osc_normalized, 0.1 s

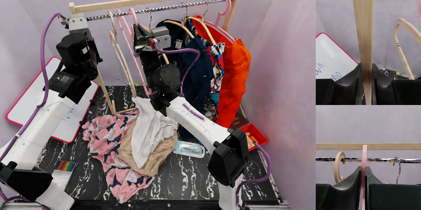R 451 29 552, 63 27 73, 40 -91 -2, 6. L 481 225 457, 95 31 -1, 31 -95 -1, 12. Camera -55 -43 788, 63 2 -78, 1 -100 -1

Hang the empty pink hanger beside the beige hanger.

[0.002, -0.001, -0.004, 0.000, 0.000, 0.000, 1.00, 0.000, 0.000, 0.000, 0.000, 0.000, 0.000, 1.00]
